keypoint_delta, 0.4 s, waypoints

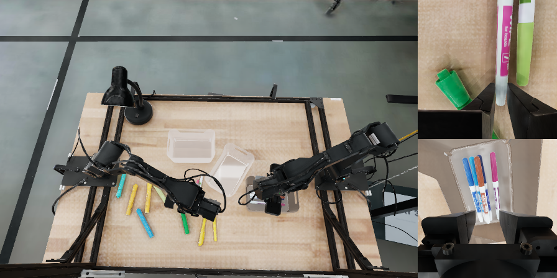R 228 945 226, -11 99 0, -22 -2 -98, 33. L -65 1009 179, -1 100 1, 97 1 -22, 9. Camera 1023, 0 90 43, 100 -1 0

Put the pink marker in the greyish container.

R476472503431490486381449512 L490439500523494501540500496
